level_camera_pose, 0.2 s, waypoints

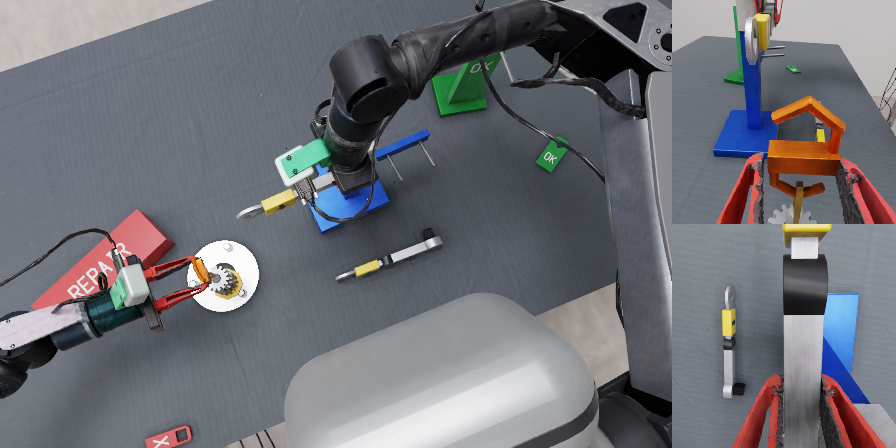R 1 652 220, -15 98 -9, -42 1 91, 15. L -203 688 82, 89 19 40, 42 -3 -91, 36. Camera 919, 0 97 22, 100 0 0
R500663305485598491458501591015 L449672271589519540542497409036

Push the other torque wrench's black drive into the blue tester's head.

R500663305485598491458501591000 L449672271589519540541497409000
